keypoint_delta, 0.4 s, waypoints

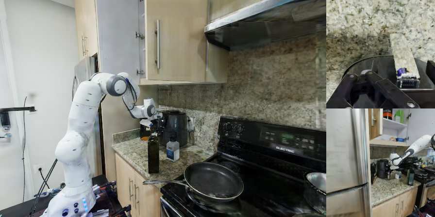R -59 408 1149, 18 97 18, -65 -2 76, 73. Camera 544, 0 14 99, 100 0 0

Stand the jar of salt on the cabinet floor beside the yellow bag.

R424447429550475483550494520
